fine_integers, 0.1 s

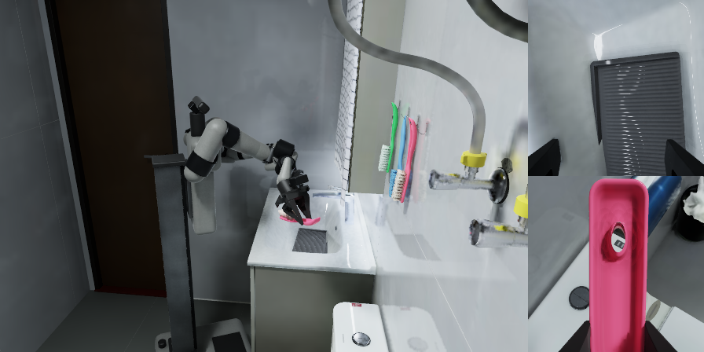R 257 -573 329, 22 -75 -63, -98 -17 -14, 26. L 465 22 161, 5 -55 -83, -76 52 -38, 54. Base. Camera -170 -1541 851, 28 90 -34, 96 -29 0
25662,-57297,32898,18471,-16638,10115,2558,46533,2200,16059,12096,-25594,7959,5428,0,0,0

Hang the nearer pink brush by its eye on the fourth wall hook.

25660,-57297,32894,18462,-16645,10109,0,46533,2199,16047,12122,-25600,7963,5501,-330,-966,-172
